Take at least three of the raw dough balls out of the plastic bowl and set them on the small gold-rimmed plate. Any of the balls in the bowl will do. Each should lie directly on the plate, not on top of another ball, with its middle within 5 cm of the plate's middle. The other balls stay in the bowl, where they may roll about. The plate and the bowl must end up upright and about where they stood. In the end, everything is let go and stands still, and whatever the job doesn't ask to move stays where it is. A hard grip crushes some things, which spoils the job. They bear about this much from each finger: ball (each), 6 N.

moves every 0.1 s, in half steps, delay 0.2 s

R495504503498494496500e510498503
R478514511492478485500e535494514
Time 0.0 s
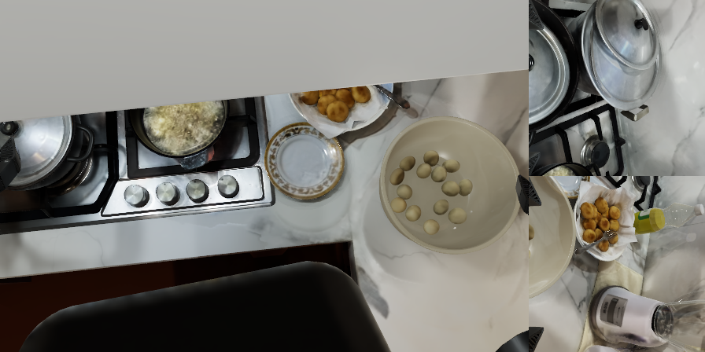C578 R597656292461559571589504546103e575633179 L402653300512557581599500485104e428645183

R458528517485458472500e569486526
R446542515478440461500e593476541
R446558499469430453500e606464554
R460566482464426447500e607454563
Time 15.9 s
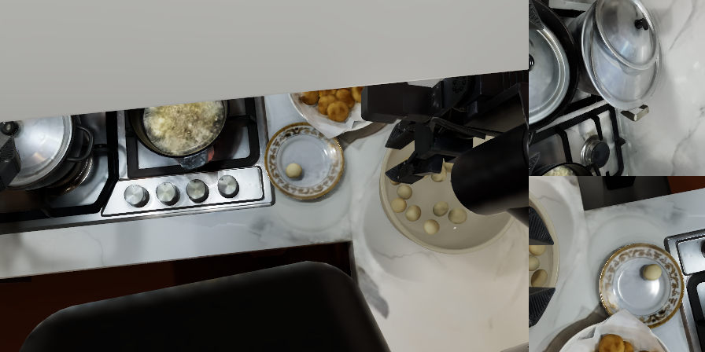C578 R552672293483598495511507599041e614612237 L402653300512557581599500485104e428645183

R508488491e507486498
R503498497
hold
hold
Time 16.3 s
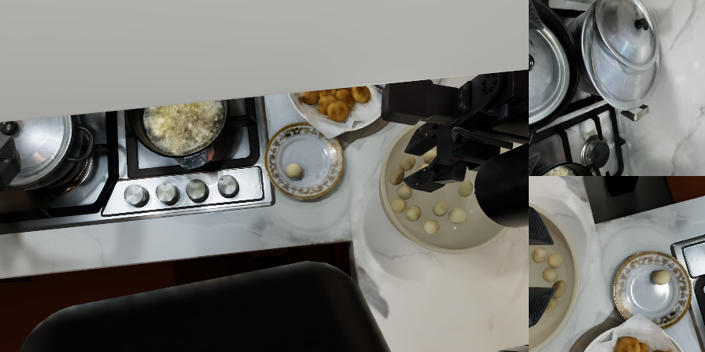C578 R556666289484599494515508599041e618605236 L402653300512557581599500485104e428645183

hold
R505522504500508500500e494514495
R521578509498532499500e478554474
R545646496493556496500e455594445
R562688450483566489500e440606419
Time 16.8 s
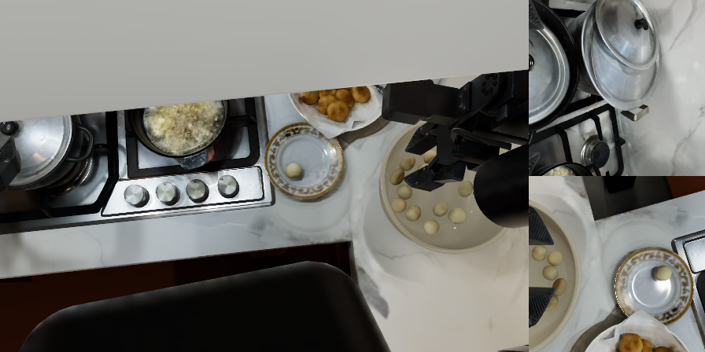C578 R557669291485599497521506598041e617608234 L402653300512557581599500485104e428645183

R567682410480560483500e438588412
R541630410482540487500e455554432
R518556450489518494500e480522468
R504514485
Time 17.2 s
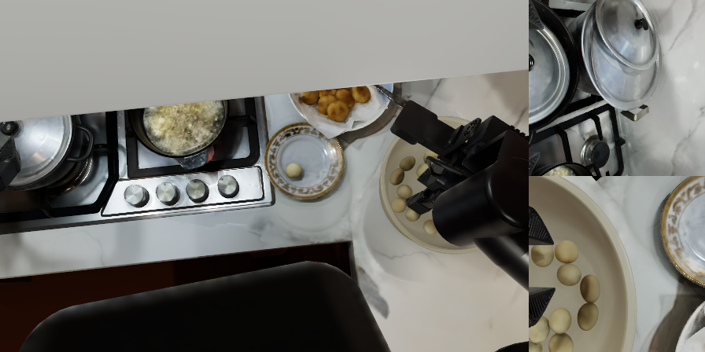C578 R569701283492600495559509580041e607624221 L402653300512557581599500485104e428645183

hold
hold
hold
hold
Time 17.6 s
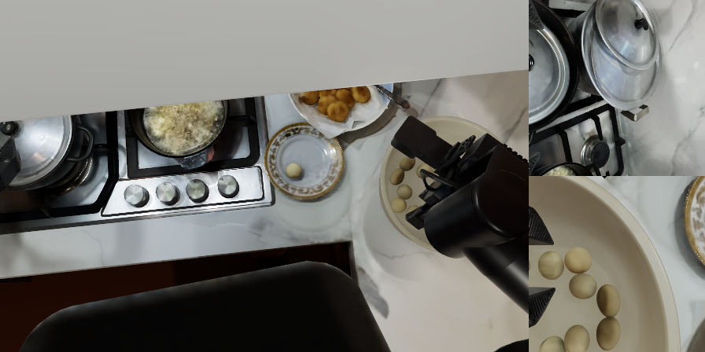C578 R571705279493599492563510577041e605627218 L402653300512557581599500485104e428645183

R500506500
R501512498
R501514498
R500512497
R498510499
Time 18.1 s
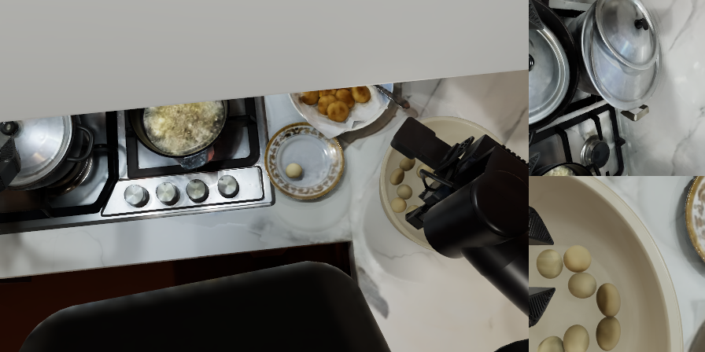C578 R571707279493599492563510577041e604628217 L402653300512557581599500485104e428645183

R498510499e485512487
R498510499e483514486
R497510495
R500508497
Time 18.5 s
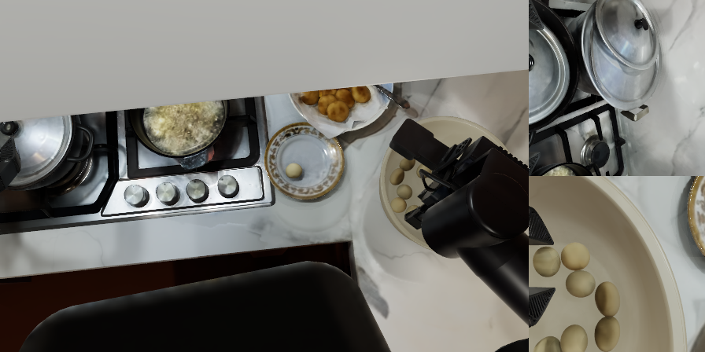C578 R571709279494600492563510577041e602629216 L402653300512557581599500485104e428645183

R500508497
R498508499
R498508499
R498508499e488510490
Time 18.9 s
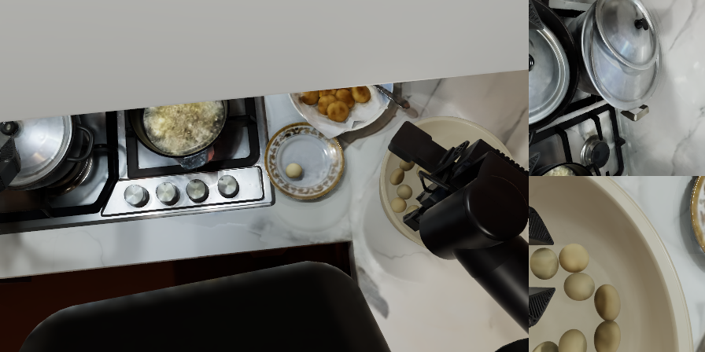C578 R571711278493599492563510577041e601631214 L402653300512557581599500485104e428645183

R498508499e486510489
R498510496
R500510497
R498508499
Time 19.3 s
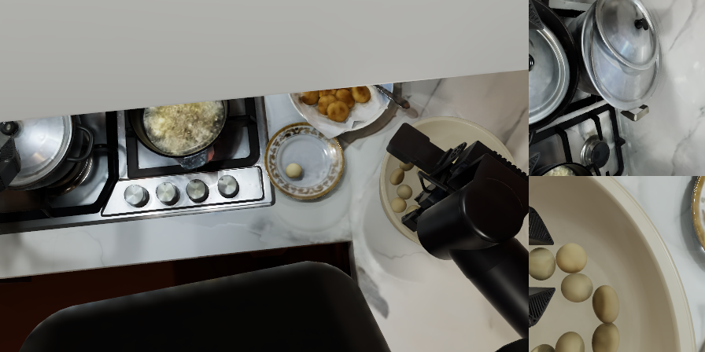C578 R571712278493599492563510577041e599632213 L402653300512557581599500485104e428645183

R498504499
hold
hold
hold
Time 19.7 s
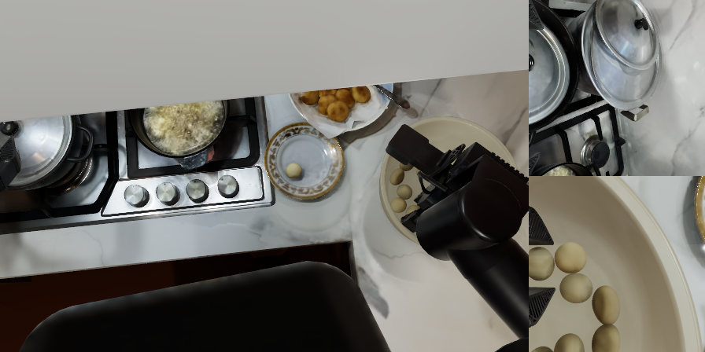C578 R571713278493599492563510577041e598632213 L402653300512557581599500485104e428645183

R498500499500498500495
R500500500500498500495
R500500500500500500495
R500500500500500500495
R500500500500500500495
R500500500500500500495
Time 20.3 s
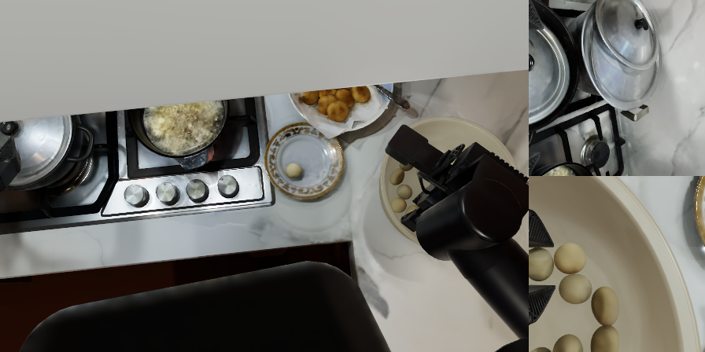C578 R571713278493599492562510577036e598632213 L402653300512557581599500485104e428645183

R500500500500500500495
R500500500500500500495
R500500500500500500495
hold
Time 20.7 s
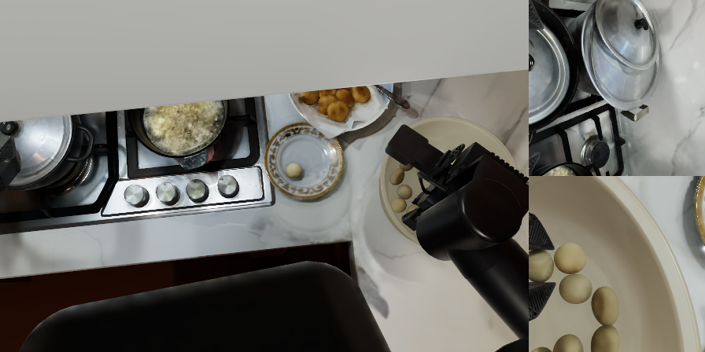C578 R571713278493599492562510577031e598632213 L402653300512557581599500485104e428645183

hold
hold
hold
hold
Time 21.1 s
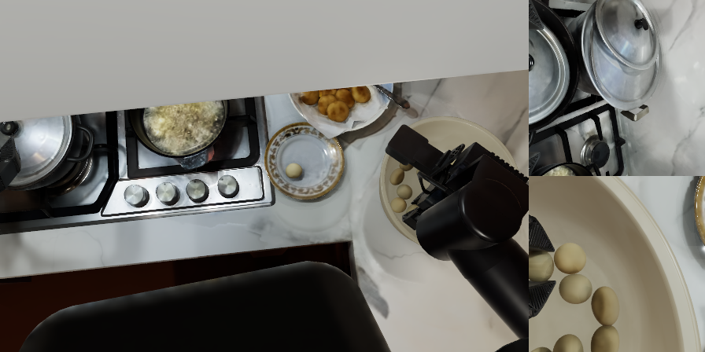C578 R571713278493599492562510577027e598632213 L402653300512557581599500485104e428645183

R500488500
R500476500
R500470503
R501468506
R501468506
R501470506
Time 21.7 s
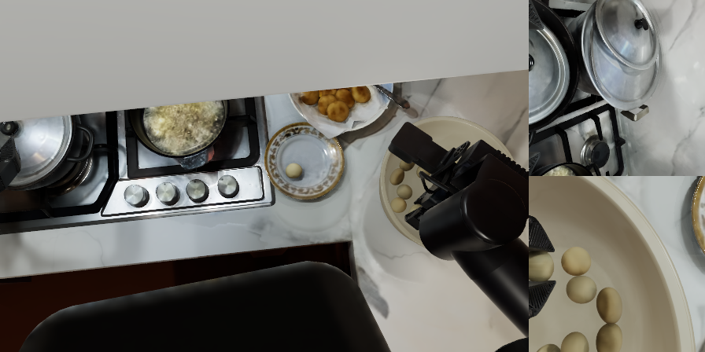C578 R571709277493599492563511577027e600631214 L402653300512557581599500485104e428645183

R499480504
R499490504
hold
hold
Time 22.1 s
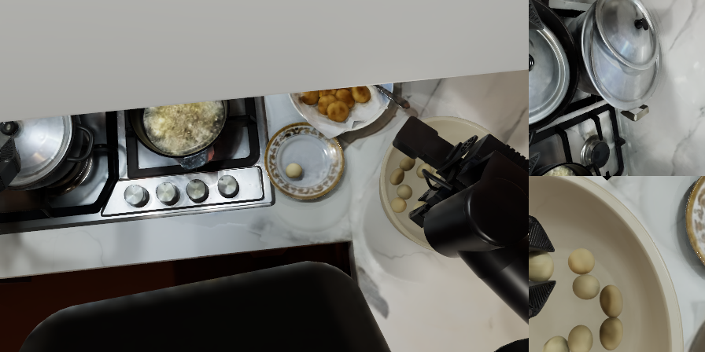C578 R571704278493599492563511577027e603629216 L402653300512557581599500485104e428645183

hold
R492486509502496504500e503496500
R472454524506482515500e514486502
R451416540514468524500e527474502
R441392542520460527500e532466503
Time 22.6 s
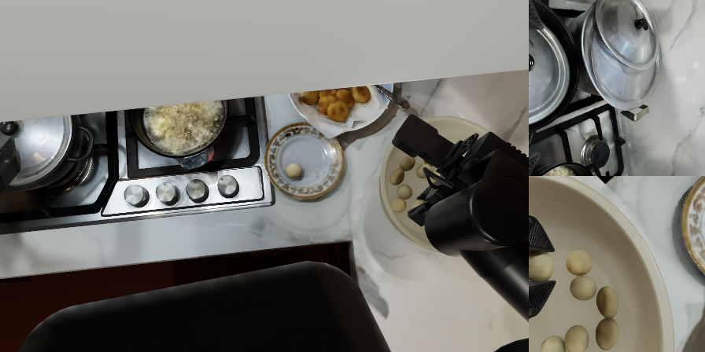C578 R569702279490599492559512580027e604628216 L402653300512557581599500485104e428645183

R443394531519458521500e529468503
R465426517514472511500e519478503
R485468506506488505500e508490499
R497494500
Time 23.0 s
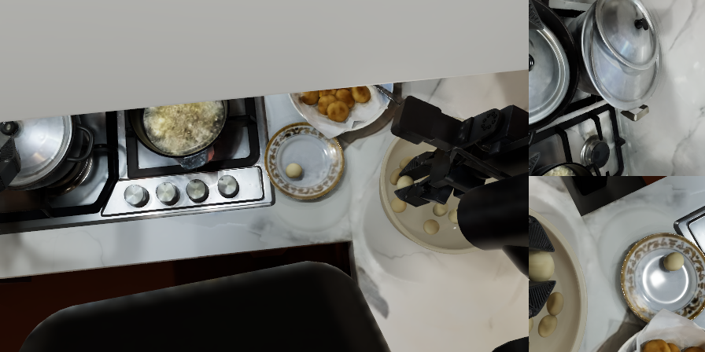C578 R557683286475597498534510594027e609622217 L402653300512557581599500485104e428645183

hold
hold
hold
R495500503e496504505
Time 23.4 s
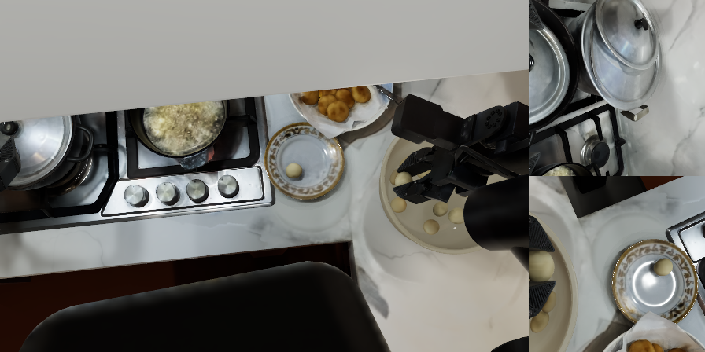C578 R556680286474597499531509595027e610622217 L402653300512557581599500485104e428645183

R474504512500494503500e491512521
R449506527501486506500e481522544
R428504539501480506500e473526564
R418502546502476504500e468524580
R414498551506472502500e464518587
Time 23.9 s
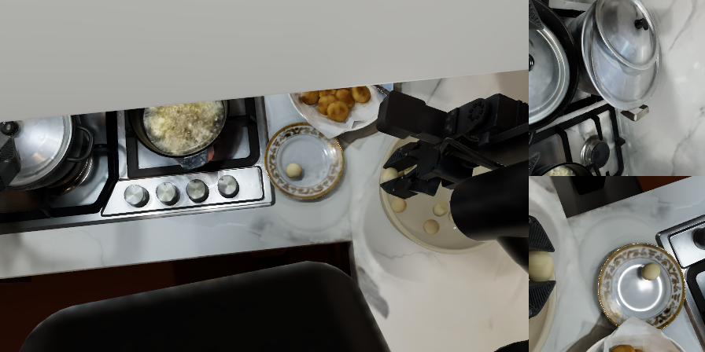C578 R549681289472596497524510597027e607624223 L402653300512557581599500485104e428645183

R421492549507470498500e464510587
R433490543507472495500e468502583
R451490537505478494500e472496568
R471492525504488495500e483496543
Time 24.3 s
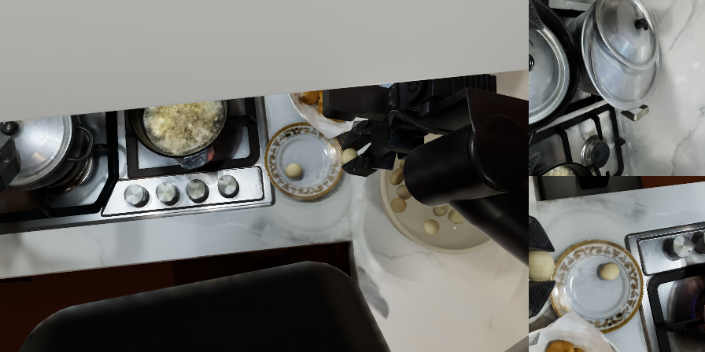C578 R533681297473596494505508600027e601627238 L402653300512557581599500485104e428645183

R487496513e492498519
R498500506
hold
hold
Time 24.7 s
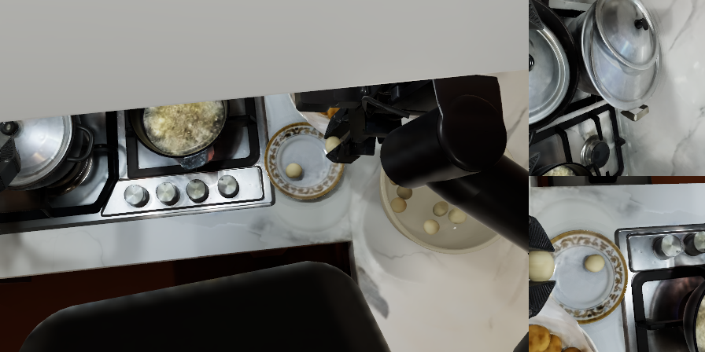C578 R528680301475597493497506600027e598627246 L402653300512557581599500485104e428645183

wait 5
R493514505501494498500e495500506
R477548515503482497500e485502521
R458584525502470494500e472500539
R446606531504464495500e464498553
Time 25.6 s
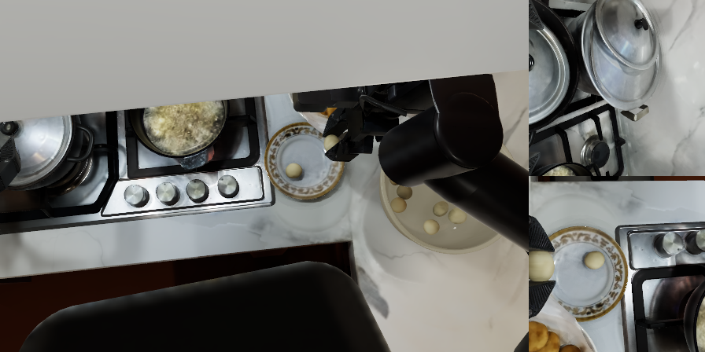C578 R527683303476597494493505600027e597627248 L402653300512557581599500485104e428645183

R444606529507464498500e462494555
R457590524507470498500e467492546
R477556515504482498500e478492533
R494522508501494498500e490496515
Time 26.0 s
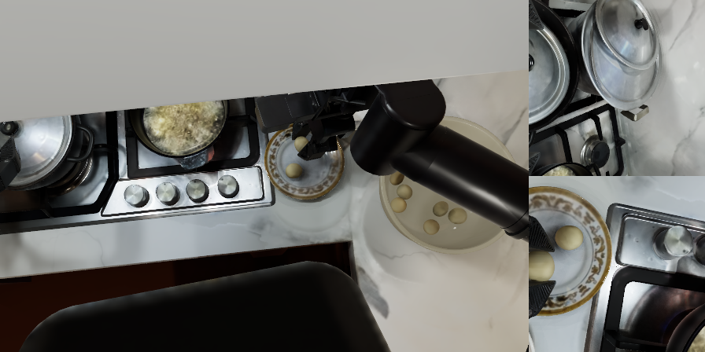C578 R516703308479598492469501595027e591627256 L402653300512557581599500485104e428645183

R502504504
hold
hold
hold
